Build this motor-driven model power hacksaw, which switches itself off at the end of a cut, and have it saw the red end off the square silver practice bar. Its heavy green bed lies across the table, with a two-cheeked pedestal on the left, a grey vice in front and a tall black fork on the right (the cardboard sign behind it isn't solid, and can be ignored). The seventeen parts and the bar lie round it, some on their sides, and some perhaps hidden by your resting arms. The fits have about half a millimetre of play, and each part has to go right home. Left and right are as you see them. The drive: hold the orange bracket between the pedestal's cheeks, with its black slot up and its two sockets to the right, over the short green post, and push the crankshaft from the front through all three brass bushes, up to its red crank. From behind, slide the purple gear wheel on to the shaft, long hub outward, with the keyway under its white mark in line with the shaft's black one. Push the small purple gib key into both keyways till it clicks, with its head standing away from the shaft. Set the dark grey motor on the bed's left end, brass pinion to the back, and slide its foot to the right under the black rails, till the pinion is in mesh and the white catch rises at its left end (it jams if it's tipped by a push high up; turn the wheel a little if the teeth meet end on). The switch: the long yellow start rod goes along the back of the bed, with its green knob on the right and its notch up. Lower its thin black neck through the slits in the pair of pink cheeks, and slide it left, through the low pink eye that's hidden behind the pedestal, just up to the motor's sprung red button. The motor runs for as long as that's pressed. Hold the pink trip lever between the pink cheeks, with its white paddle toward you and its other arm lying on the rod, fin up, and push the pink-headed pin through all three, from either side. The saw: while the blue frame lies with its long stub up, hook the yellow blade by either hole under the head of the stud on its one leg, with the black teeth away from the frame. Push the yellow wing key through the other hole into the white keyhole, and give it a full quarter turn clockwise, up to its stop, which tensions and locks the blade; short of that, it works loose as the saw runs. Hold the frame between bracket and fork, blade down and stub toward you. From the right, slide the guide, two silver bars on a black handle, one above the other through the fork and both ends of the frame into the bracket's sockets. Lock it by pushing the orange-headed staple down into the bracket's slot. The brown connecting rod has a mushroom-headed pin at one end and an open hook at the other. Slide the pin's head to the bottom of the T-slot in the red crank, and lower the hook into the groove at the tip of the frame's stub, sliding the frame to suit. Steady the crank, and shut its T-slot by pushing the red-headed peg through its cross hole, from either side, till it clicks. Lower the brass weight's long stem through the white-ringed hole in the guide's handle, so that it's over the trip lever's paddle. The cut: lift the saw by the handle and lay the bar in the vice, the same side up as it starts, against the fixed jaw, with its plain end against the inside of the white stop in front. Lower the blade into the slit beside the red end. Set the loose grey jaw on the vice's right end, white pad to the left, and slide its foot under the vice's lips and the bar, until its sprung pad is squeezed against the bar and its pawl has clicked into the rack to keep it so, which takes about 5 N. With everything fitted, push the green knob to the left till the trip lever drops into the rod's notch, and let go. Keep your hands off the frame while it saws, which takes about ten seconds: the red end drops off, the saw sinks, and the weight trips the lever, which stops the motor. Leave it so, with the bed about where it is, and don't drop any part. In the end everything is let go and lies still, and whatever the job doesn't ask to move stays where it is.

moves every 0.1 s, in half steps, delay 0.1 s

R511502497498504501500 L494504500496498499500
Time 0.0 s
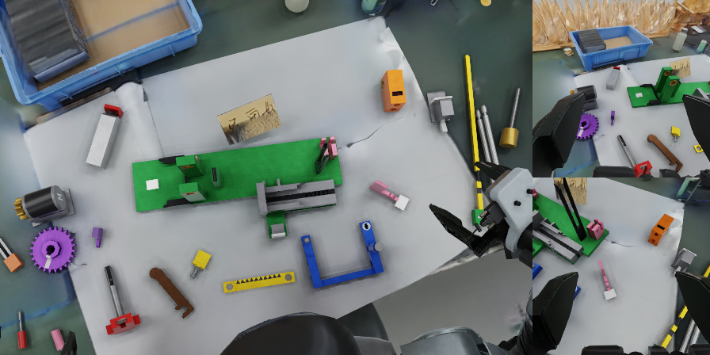C580 R559665278446559560575502566082e580661217 L430646232508525596600494494082e446666178

R524502495496508501500 L490508499492498498500
R533502493494512500500 L486512498488496497500
R535500493496512501500 L484512497488496497500
R526498495498510499500e510478478 L485510500490496499500
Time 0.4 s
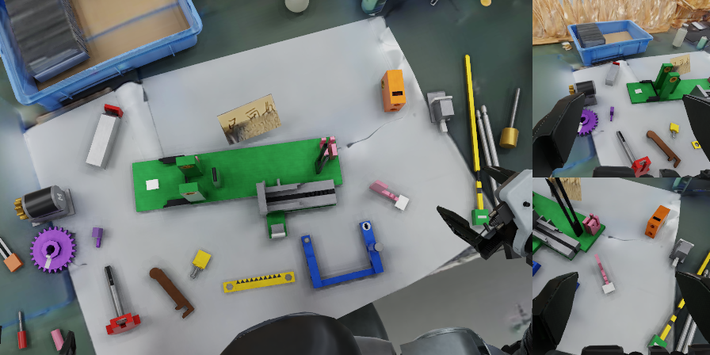C580 R563666276448561560578505562082e581660215 L429647232508529595599491494082e446664177

R528498496498510499500e512474474 L484510499490494499500e502480478
R525496493497508503500 L484512499488494499500e503478474
R530496496497510503500 L488508499490496497500
R533496495496510501500 L485506500492496498500
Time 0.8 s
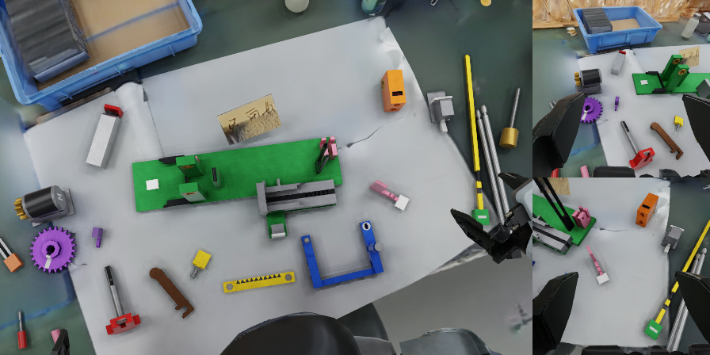C580 R568667275452563561582507556082e582657211 L426650232505536593599489499082e446661174

R533498493496510501500 L484510499490496497500
R529496494496508501500e507474481 L486510498490496497500
R529498494498510501500e507472481 L482512497488494497500e498478487
R526496495498510501500 L478516496487490496500e498474485
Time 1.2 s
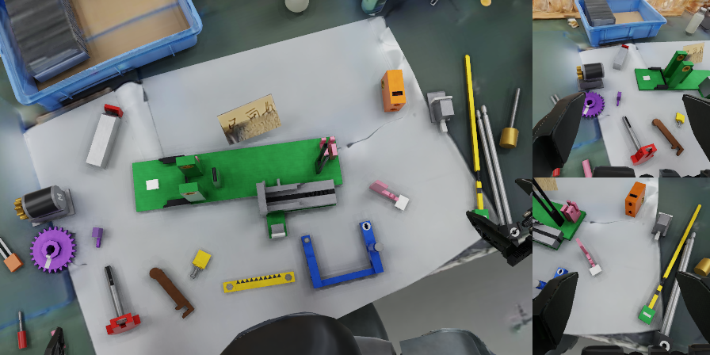C580 R574668274456566561586510551082e583654209 L424652232505541591599486501082e445659173

R530494496499510502500 L480516498485492494500
R533496495496510501500 L479514500487492496500
R528496496498508501500 L484512499488492497500
R515494498 L481516494487490494500
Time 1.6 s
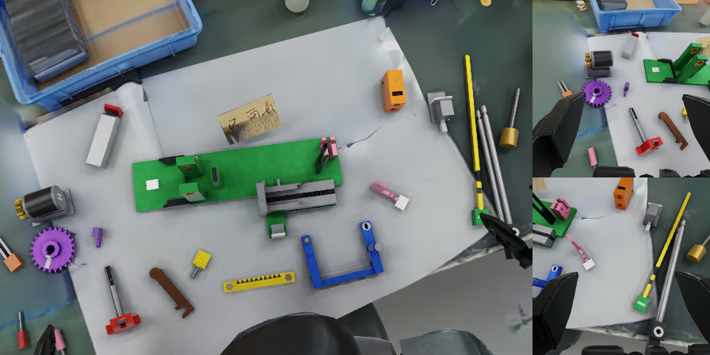C580 R579668272459567562589514544082e584651207 L420655231502549587598483508082e444655172

R508494500 L477518493483486493500e493476494
R504494499e503484490 L473522492481484494500e491472493
R504494499e503482490 L482516497487490494500
R499492502 L482514497489490495500
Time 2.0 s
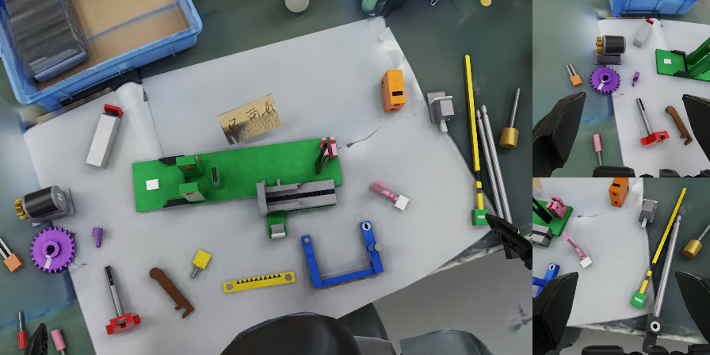C580 R580669272460568562589514543082e584650207 L417659230497558581597480517082e442652172

R499492504 L481514494489488495500
R499494502 L481514494487486494500
R499494502 L483512495488488497500e494480498
R499494502 L485512496488490497500e498476493
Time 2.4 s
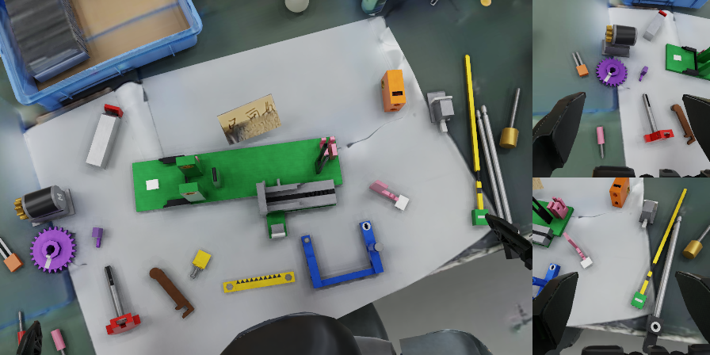C580 R580668272460567562589513543082e584649206 L414661230494564577595479525082e441650172

R499494502 L488508497493492496500
R499494502 L487502501496492499500
R500494500 L488504497494492498500
R500494500 L488506497494492498500
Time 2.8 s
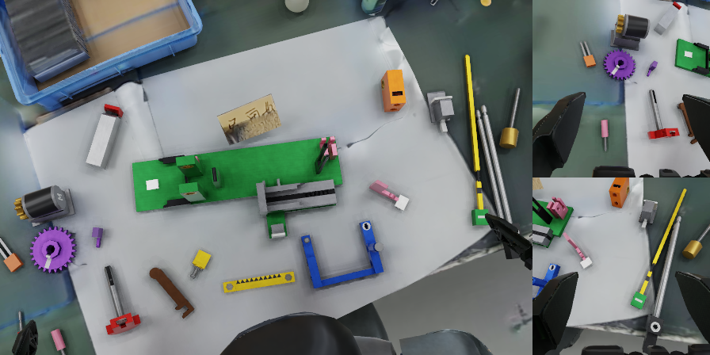C580 R580668272460567562589513543082e584649206 L412664229492568573592478531082e440647172

R500494500 L490504497494494500500e500482494
R502494501 L490504497496494501500e503478490
R502496501 L493498502498496499500
R502496501 L490494505500496500500
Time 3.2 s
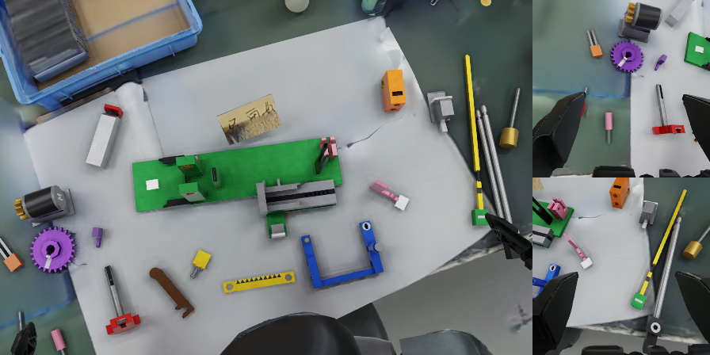C580 R580668272459567562589513544082e584649206 L410666228490572569591478536082e440645171

R502496501e502488494 L493496502
R502496501e502488494 L494500498498496501500e505482491
R499496502 L494500498498496501500e505478489
R499496502 L493496502500496500500
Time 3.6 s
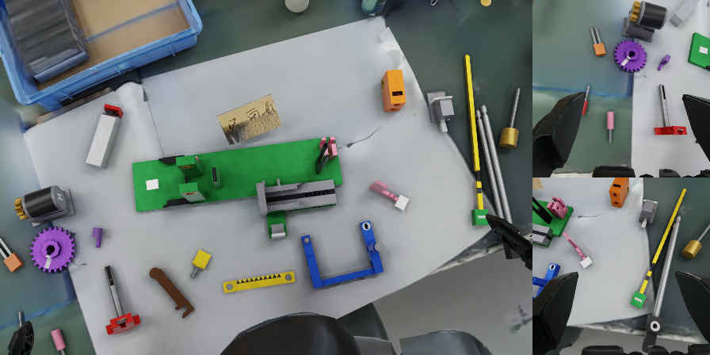C580 R580668272460567562589513543082e584648205 L410667227489574566590478539082e440643171

L490492505502496501500
L492498500498494501500
L492500500498494501500e502478494
L494500498496494499500e504472493
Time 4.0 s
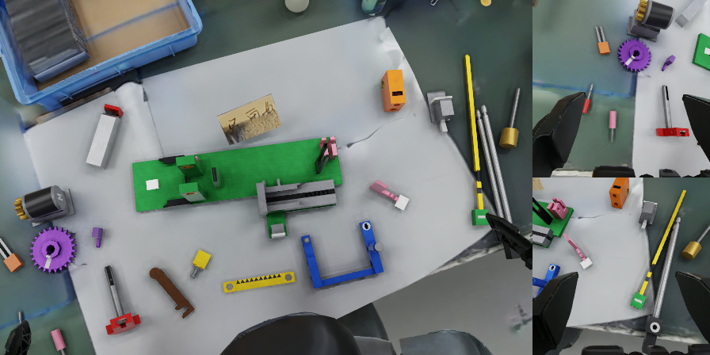C580 R580668272460567563589513544082e584648205 L409668227488576564588479542082e440641171

L493496504
L493490509
L494492505
L495492503
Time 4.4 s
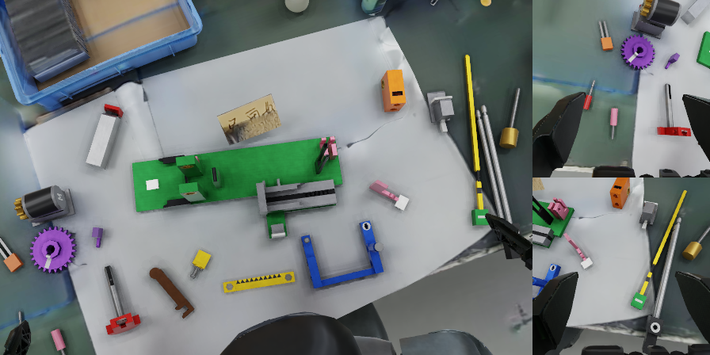C580 R580668272459567563589513544082e584648205 L408668227487577563587478544082e440638170

L498492501
L498492501
L498492501
L496492501
L496492501
L498492501
L496492501
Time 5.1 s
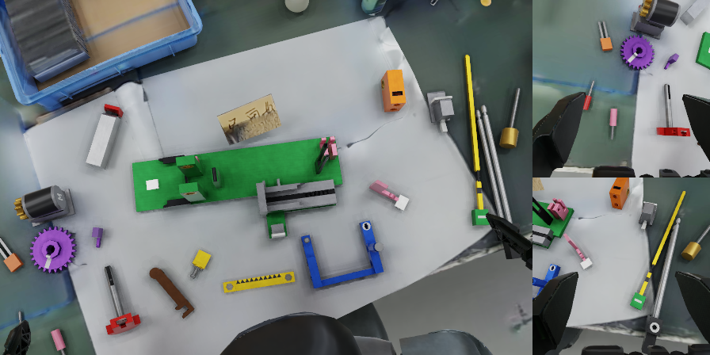C580 R580668272460567563589513544082e584648205 L408668227488577563587478544082e440638170

L496492501
L496492501
L498492501
L496492501
L496492501
L496492501
L496492501
L496492501
L496492501
L496492501
L496492501
L496492501
L496492501
L496492501
L498496501
hold
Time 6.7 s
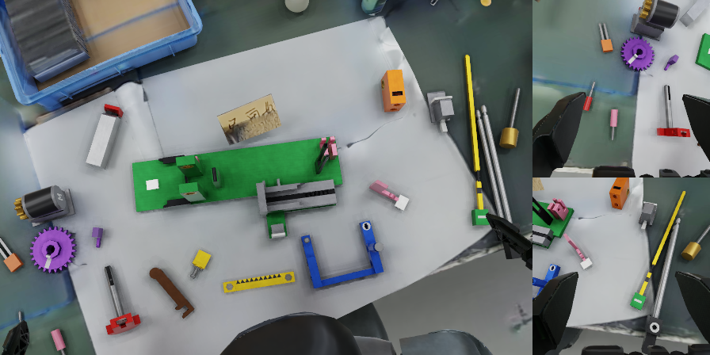C580 R580668272460567563589513544082e584648205 L408668227487576563587478544082e440638170

hold
hold
R491494508496498507460
R485488515492496514460
R480496519488496521460
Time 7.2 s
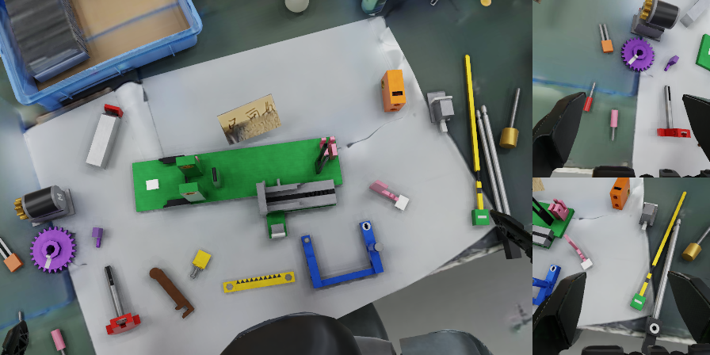C580 R580667273458567562588514544058e585647207 L408668227487576563587478544082e440638170

R477510516485496525472
R475518514481496522485
R476522512479496517495
R476526510477496514500
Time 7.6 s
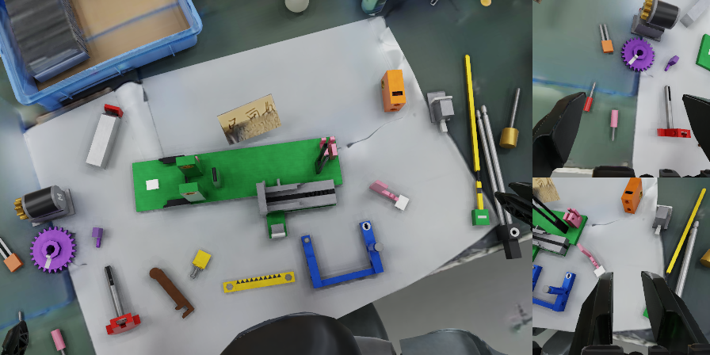C580 R576667277449567555585528545022e587645213 L408668227487576563587478544082e440638170

R478528510477496514500
R483524508482498512500
R486526506479498507500
R484528504474498503500
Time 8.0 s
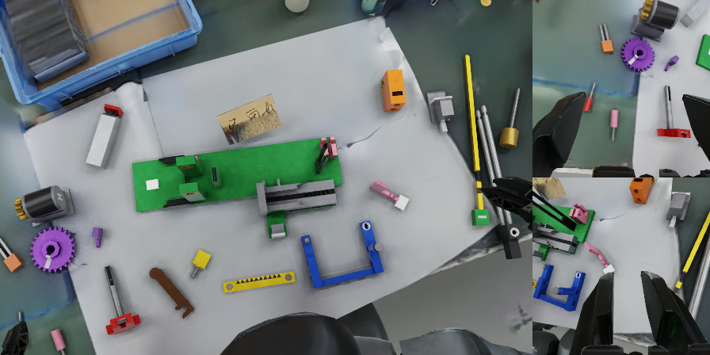C580 R573671278444569545582538543021e588644219 L408668227487576563587478544082e440638170

R484532506471498500500
R487536501470500497500
R492538500469502493500
R494534498473502492500
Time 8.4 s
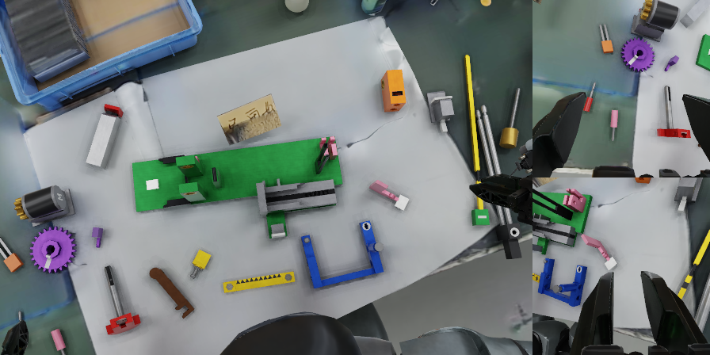C580 R571677280446578531583543536021e589641226 L408668227487576564587478544082e440638170

R501532496474504488500e499478531
R506534495471504483500e497474532
R503526497479504488500
R507528496480506484500
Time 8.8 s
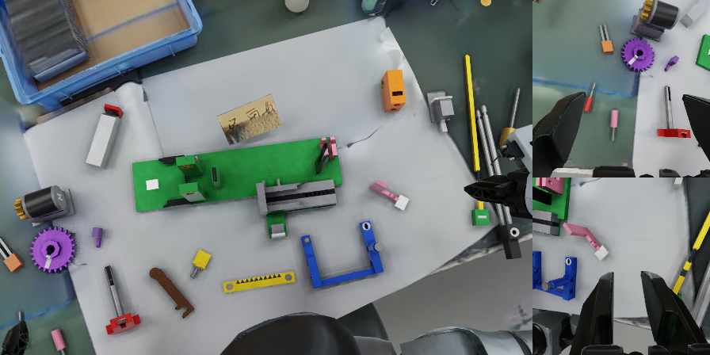C580 R572682279453586521587540529021e589638231 L408668227487576564587478544082e440638170

R512528493477508479500
R510522495482506482500
R517522490481508480500
R521522493483508479500e493480523
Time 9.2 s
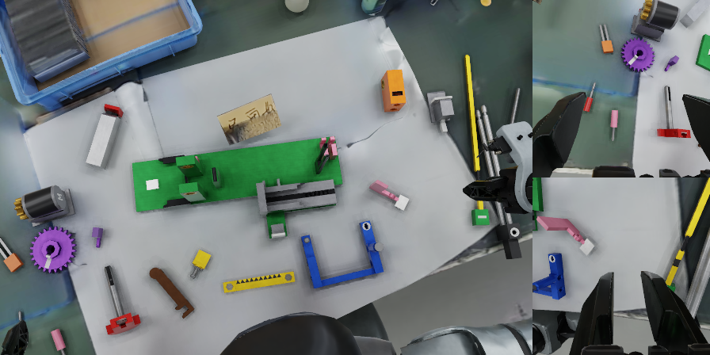C580 R574686279463592513592533522021e587637236 L408668227487576564587478544082e440638170

R518518495485508481500e493478523
R514516496486510483500
R513514498490510485500
R518512495488510482500
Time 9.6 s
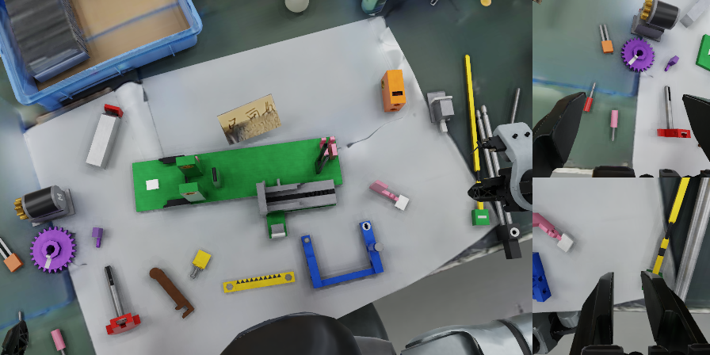C580 R577689278476597507596523515021e586635239 L408668227487576564587478544082e440638170

R517512492488508484500e494492513
R512510495491506487500
R511510497493506490500
R511508499495506490500
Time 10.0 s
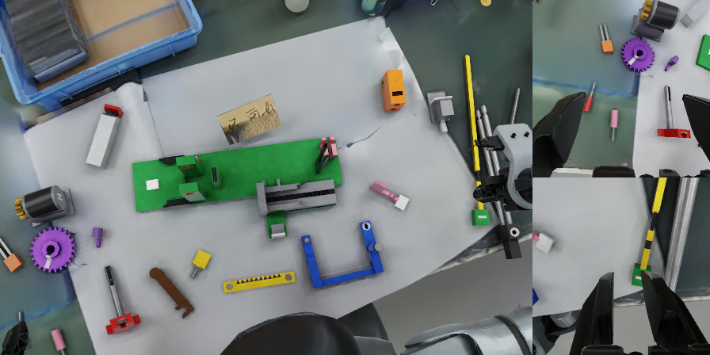C580 R580691278485599502599514509021e586634242 L408668227487576564587478544082e440638170

R511506497495506490500
R509504496495506490500
R508504500496504491500
R504502501497502495500
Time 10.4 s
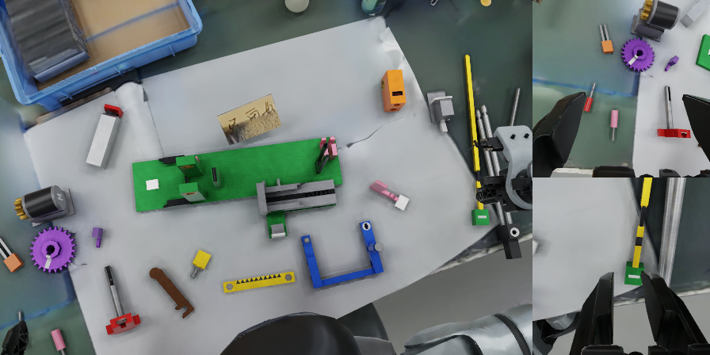C580 R582693277492600500600508505021e585635243 L408668227487576564587478544082e440638170

R504502501499502496500
R502504501
R501504502499502498500e496484505
R501504504499502496500e496482507
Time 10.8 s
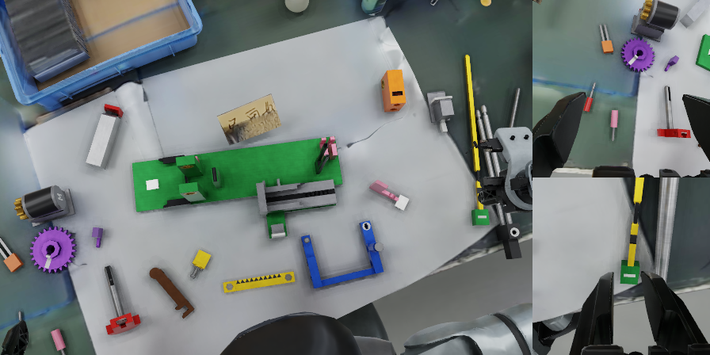C580 R583694276494600499600506504021e585634244 L408668227487576564587478544082e440638170

R503506503
R500510500499504498500
R505504504
R503504505499502496500e496490507
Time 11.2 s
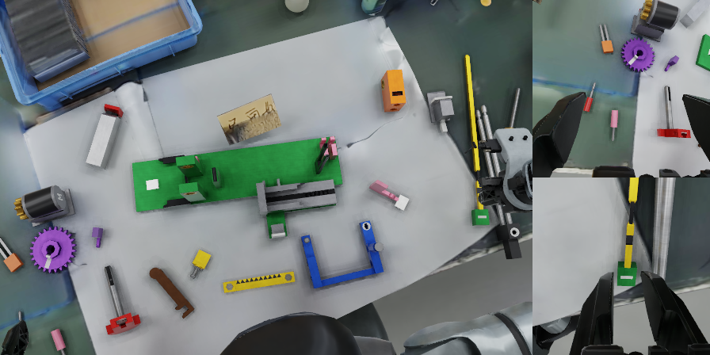C580 R584695276497600498600503502021e584633244 L408668227487576564587478544082e440638170

R503504503e495486509
R504506501499504496500
R502506499
hold
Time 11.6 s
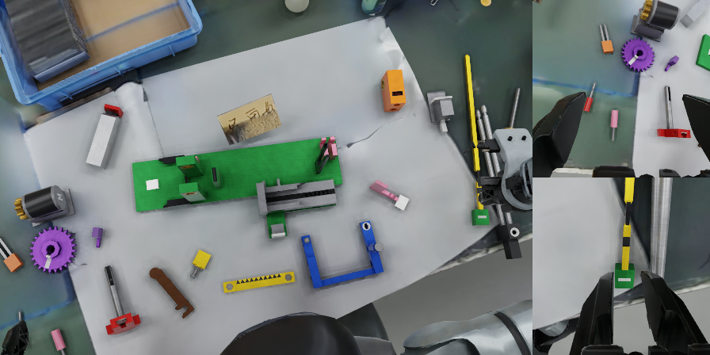C580 R585696276499600497600501501021e584632245 L408668227487576564587478544082e440638170

hold
hold
hold
hold
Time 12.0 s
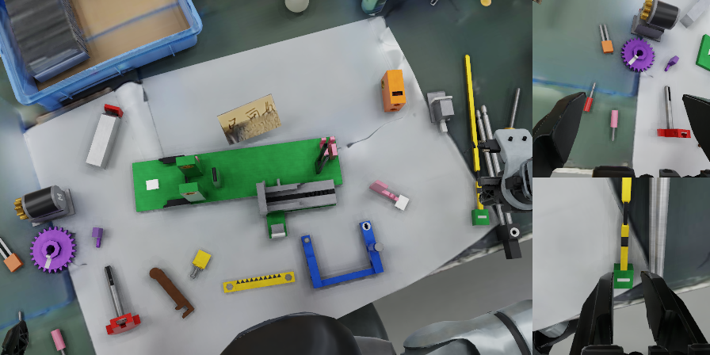C580 R585696276500600497600500500021e584632245 L408668227487576564587478544082e440638170

hold
hold
hold
R500502500
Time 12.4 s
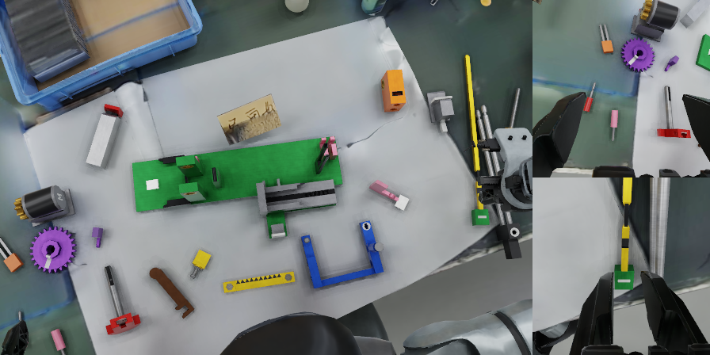C580 R585696277500600497600500500021e584632245 L408668227487576564587478544082e440638170

R500506500
R500508500
R502510501
R503508503
R504508501
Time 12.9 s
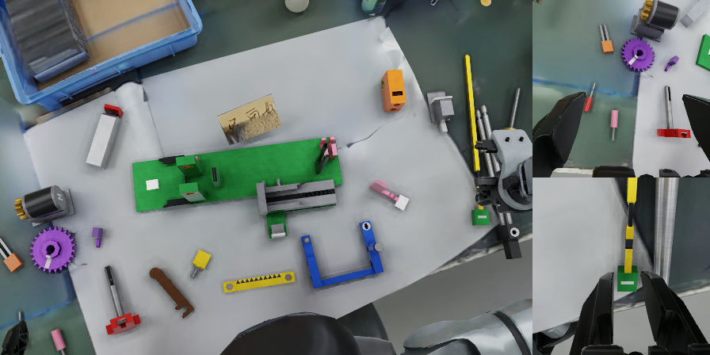C580 R584698276498600497600502500021e584633245 L408668227487576564587478544082e440638170

R504508501e497492503
R504510501e497492503
R501510498
R501510498
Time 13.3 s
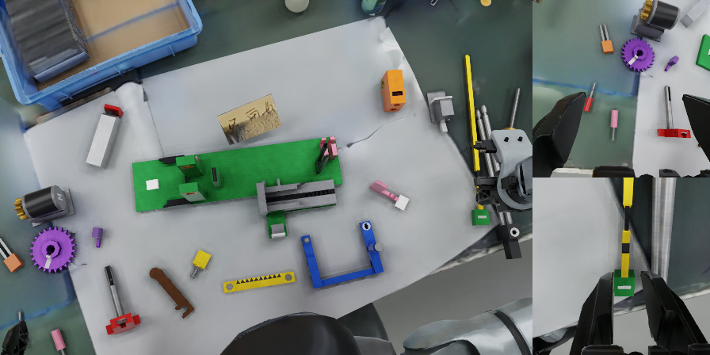C580 R585699277500600497600500500021e584632246 L408668227487576564587478544082e440638170

R500508500
R500508500
R502508501
R504508501
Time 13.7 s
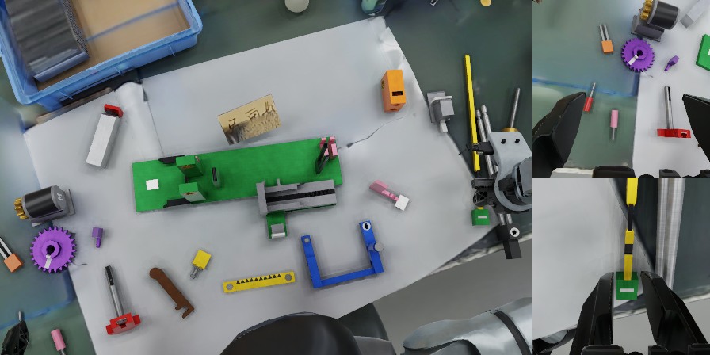C580 R584701276499600497600501500021e584633246 L408668227487576564587478544082e440638170

R504508501
R504510501
R504510501
R504508501
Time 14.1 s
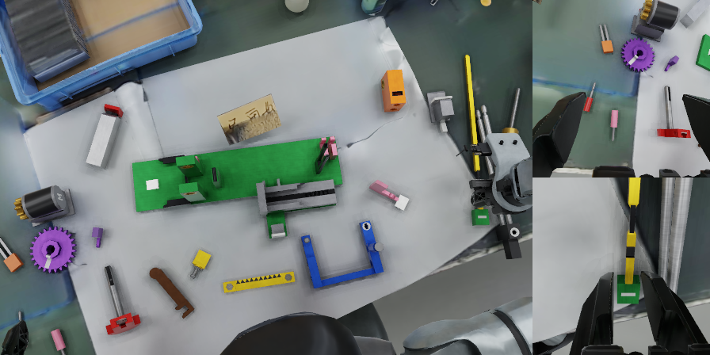C580 R584702276499600497600501500021e584634246 L408668227487576564587478544082e440638170

R504508501
R506508502
R506510502
R506506502
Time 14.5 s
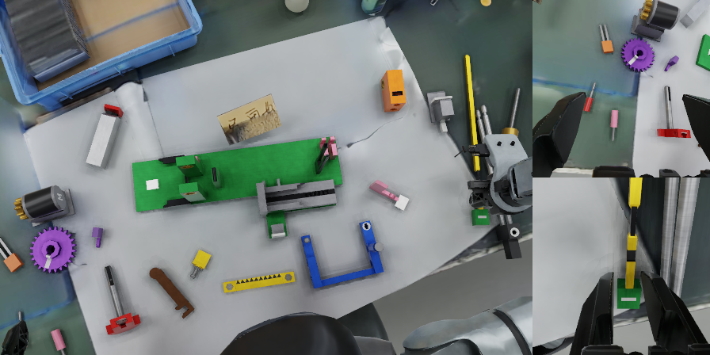C580 R584704276499600497600501500021e584635246 L408668227487576564587478544082e440638170

R504506499
R504508501
R502510501
R504510499
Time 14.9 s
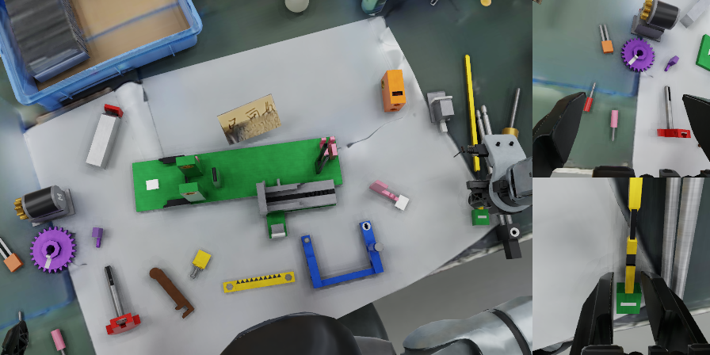C580 R584705276499600497600501500021e583636246 L408668227487576564587478544082e440638170

R504504501
R504502499
hold
hold
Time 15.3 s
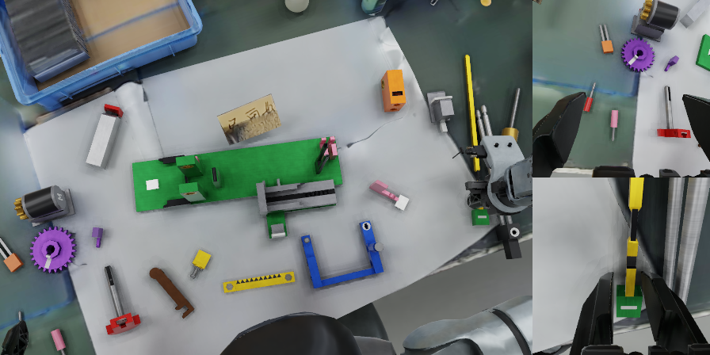C580 R585706276499600497600501500021e583637246 L408668227487576564587479544082e440638170

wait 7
R502498501501500498479
R502498501501500498479
R500498500500500500492
R499498502500500500494
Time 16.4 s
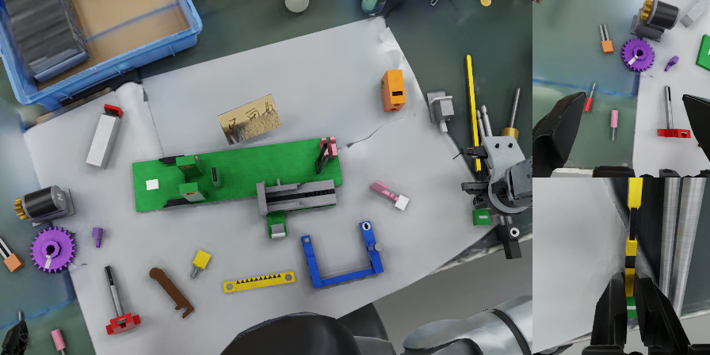C580 R585706276500600497600500500007e583637246 L408668227487576564587479544082e440638170

R499498502500500500494
R498498501500500500494
R498500501
hold
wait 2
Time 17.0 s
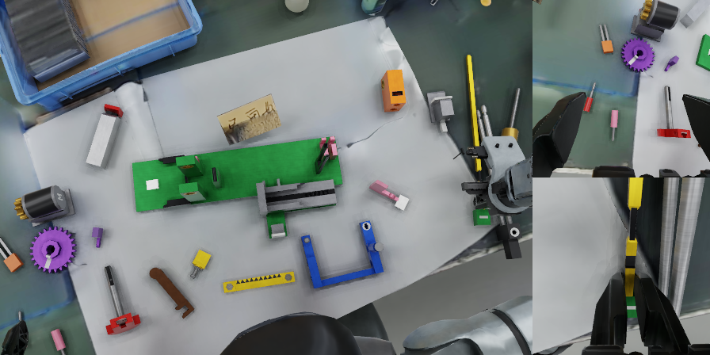C580 R585706276500600497600500500007e583636246 L408668227487576564587479544082e440638170

hold
R498486501 L509496505506504502460
R498476501 L517492507510508501460
R498468501 L522490510514512502460
R494466505 L520490510512512503473
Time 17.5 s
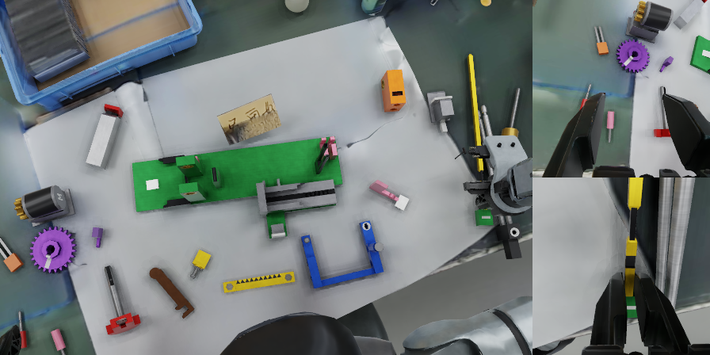C580 R585704276501600496600499500007e584635246 L409667228489573567588477541041e441639169

R494466505503500503494 L516492509512510503486e513496485
R492466506 L514494508510508503500e512494487
R491464510503498503494 L514494508510508503500
R489464509503498505494 L519492512510510501500
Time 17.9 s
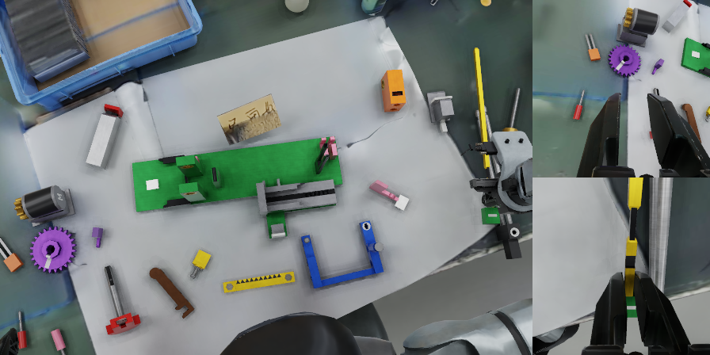C580 R585698276501600497600499501007e584631245 L412666229490569572591476535021e444639167

R489464509503498505494 L519496507508510500500
R491468508 L515498506508508500500
R486472513505496506494 L513498506508506500500
R482472518509494507494 L515498506508508500500
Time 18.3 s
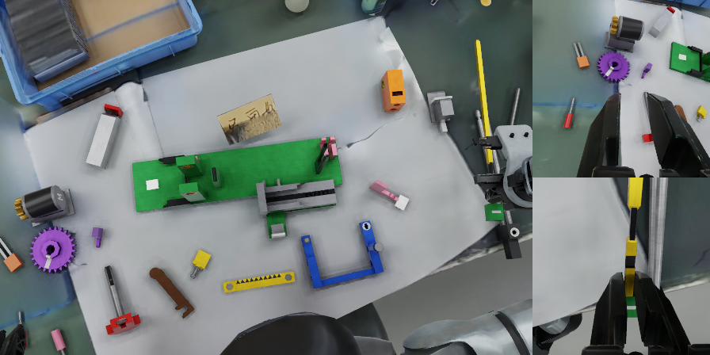C580 R584692277499600498600501502007e583628245 L415664230494564577592474529021e445641165

R479472521510492507494 L517496507508508500500
R481472524511494505494 L517496505508508500500
R479472523510494507494 L517496505508508500500
R479470523510494507494 L517498507508508502500
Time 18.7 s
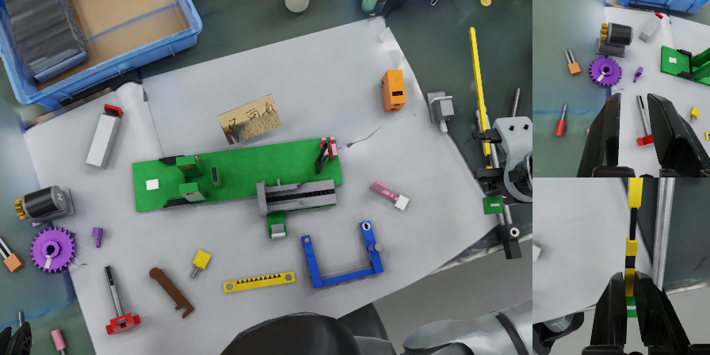C580 R581688280496600502600504506007e583625245 L417663231497559581593473523021e447643165

R479470521509492507494 L517498507508508502500
R485478516507494504494 L513500506504506501500
R486482519507494504494 L513500504506508500500
R482484520509492505494 L517498507508510500500
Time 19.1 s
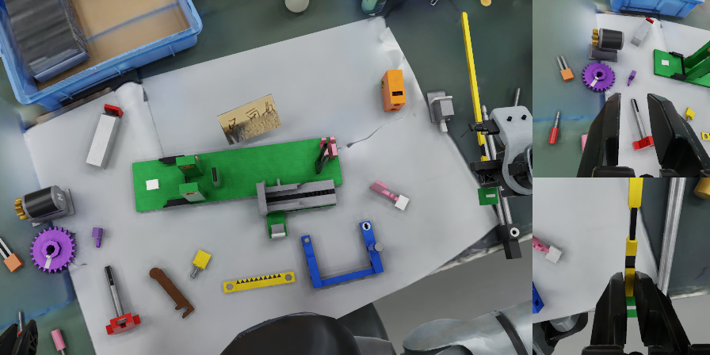C580 R578685282493600505599507510007e583624245 L419662232499556583594473519021e448644164

R478482525512490508494e496488501 L519496507510510501500
R476482524512490508494e496486501 L521496508510510501500
R476482526512490508494 L521496506510510501500
R473484521509492507494 L521496508510510501500
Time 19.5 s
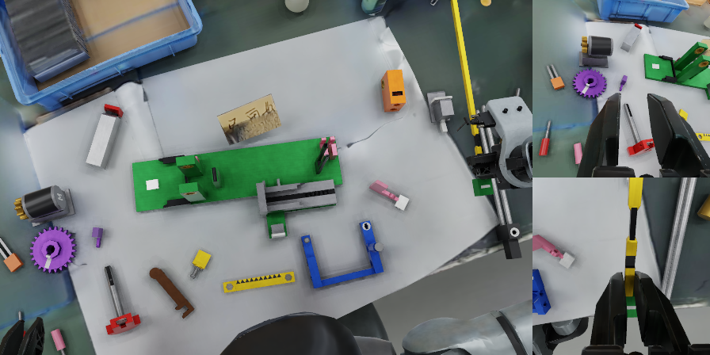C580 R574682286488599511598510516007e582623246 L422661233503550587595473512021e449646163

R485488515507494504494 L513500504506506500500
R483490514507494504494 L515500504506508500500
R480488517509492505494 L517498505506510500500
R471482527514490508494 L521496508510510501500
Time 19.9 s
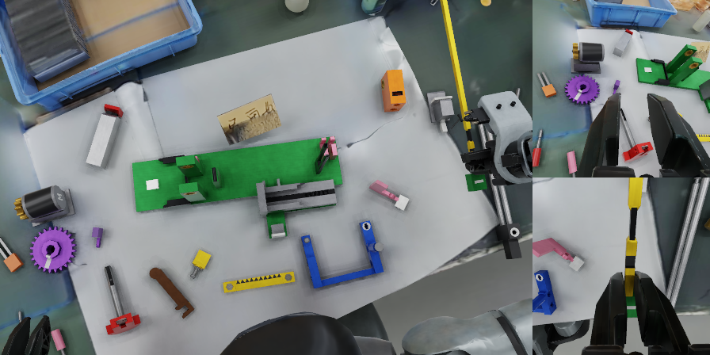C580 R571681288486598513597512520007e582623246 L424660234506545589596473507021e450648163

R471482527514488508494 L523496509510510501500
R469482529514488510494 L523496509510510501500
R471482527512490508494 L521498506508510500500
R472482523512490508494 L521498506510510501500
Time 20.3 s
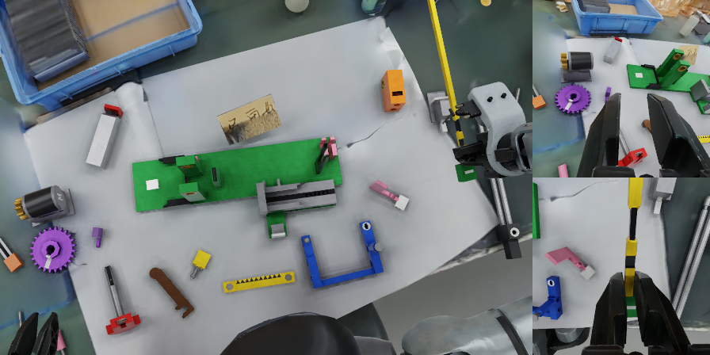C580 R566678292479596518595515528007e582623247 L428659235511538592596474499021e452650163

R472484519512490508494e498492501 L523498509510512501500
R469482522514488510494 L524496509510512501500
R466482524514488510494 L525496507510512501500
R465484521512488510494 L525496507510512501500
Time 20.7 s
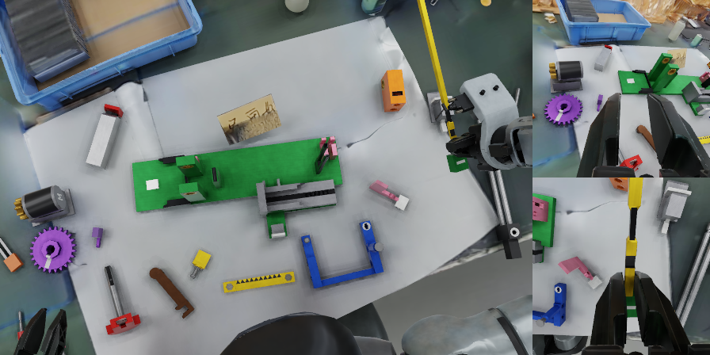C580 R563676294475594522593516534007e581623247 L430658236515532593596475493021e453652163

R474486519510490507494 L519498507508510500500
R472484519510490507494 L521498508508510500500
R469482520512488508494 L523498507510510501500
R465482519512486510494 L525496507512512501500
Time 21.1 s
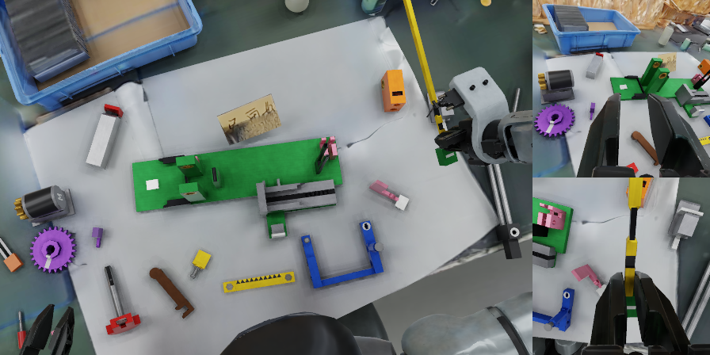C580 R558675296470592524590518540007e581624248 L433657238520526594596476486021e454655164

R465480521514486510494 L525496507512512501500
R463480521514486510494e497496503 L526496510510514501500
R470482516512490508494e498494501 L521498506508510500500
R471484515512490510494 L521498506508510500500
